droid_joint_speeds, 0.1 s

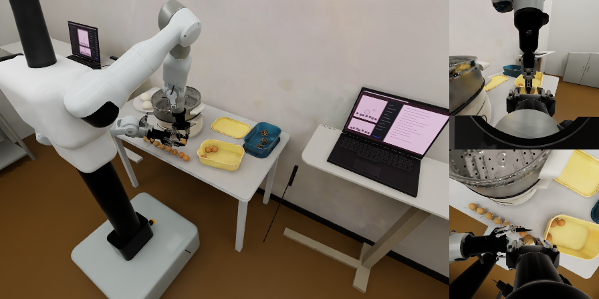R joints 57 74 -125 106 150 -28 18, 392 -128 122, 0 0 -100, 53 -85 0, 35. L joints 63 -70 8 -100 -4 13 19, 393 -132 117, 51 -81 -31, -85 -53 -1, 60. Camera -252 -836 913, 61 42 -68, 57 -82 0

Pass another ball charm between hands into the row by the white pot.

[0.00, 0.00, 0.00, 0.00, 0.00, 0.00, 0.00, 0.74, -0.01, 0.01, -0.01, 0.00, -0.03, 0.01, 0.02, 0.74]
